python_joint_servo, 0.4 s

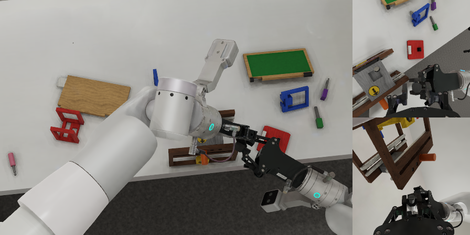R joints 42 34 -91 -54 -84 45 -47, 509 -82 129, 57 80 17, -81 52 26, 17. L joints -77 15 89 -62 -129 51 26, 520 -66 164, 13 -49 -86, -40 -82 41, 33. Camera 193 89 1060, 38 -5 -92, -12 -99 0
right.servo_j([0.728, 0.590, -1.595, -0.936, -1.463, 0.780, -0.819])
right.gripper.move(0.017)
left.servo_j([-1.348, 0.258, 1.554, -1.082, -2.248, 0.891, 0.453])
left.gripper.move(0.033)

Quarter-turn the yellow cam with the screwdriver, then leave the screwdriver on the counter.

right.gripper.move(0.000)
left.servo_j([-1.331, 0.230, 1.562, -1.047, -2.219, 0.881, 0.424])
